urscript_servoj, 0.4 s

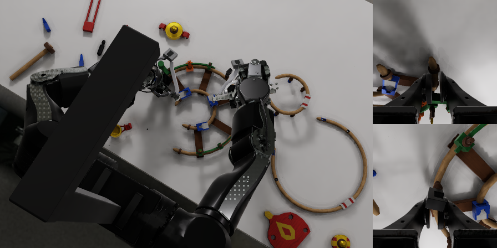R joints 56 -2 -70 23 54 20 -65, 381 -70 21, 0 0 -100, -64 77 0, 10. L joints -31 -34 63 81 -54 27 47, 325 150 13, 35 -5 -93, 15 99 0, 11. Camera 38 -107 1193, 18 11 -98, 53 -85 0
servoj([0.9696, -0.0271, -1.2161, 0.4002, 0.9378, 0.3473, -1.1368]) # right
rq_move(224) # right
servoj([-0.5371, -0.5914, 1.0946, 1.4210, -0.9499, 0.4785, 0.8224]) # left
rq_move(221) # left

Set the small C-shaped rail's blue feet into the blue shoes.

servoj([0.9615, -0.0115, -1.2191, 0.4308, 0.9394, 0.3246, -1.1377]) # right
rq_move(176) # right
servoj([-0.5371, -0.5923, 1.0919, 1.4256, -0.9548, 0.4889, 0.8267]) # left
rq_move(175) # left
